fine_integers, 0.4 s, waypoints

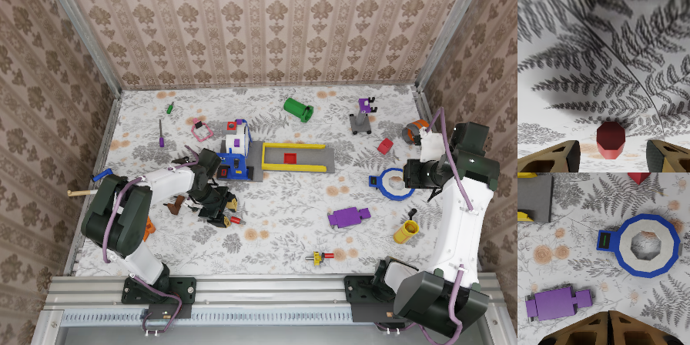R 238 -357 219, 48 9 -87, 0 -99 -10, 0. L 210 116 26, -18 -47 -87, 94 -33 -2, 40. Camera -158 1 948, 49 3 -87, 0 -100 -3
23796,-35728,21937,-29467,369,-7558,0,21032,11647,2570,22688,16143,-6224,4015

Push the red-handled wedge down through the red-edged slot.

23781,-35724,21926,-29469,395,-7536,0,20978,10876,1588,22851,15957,-6062,4058
